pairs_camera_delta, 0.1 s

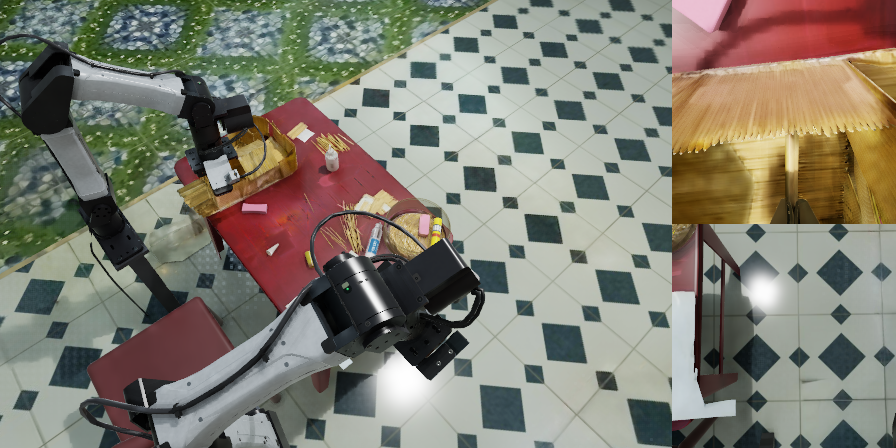R 113 133 629, 36 23 90, 63 65 -42, 98. L -281 -109 1071, -5 55 83, -87 38 -30, 3. Camera 909, 0 -54 -84

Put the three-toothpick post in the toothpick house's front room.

R: position x=+0 y=+0 z=+0 | L: position x=+6 y=+6 z=+16 rotation rx=+0.3 ry=+0.4 rz=+0.0 grip=-3
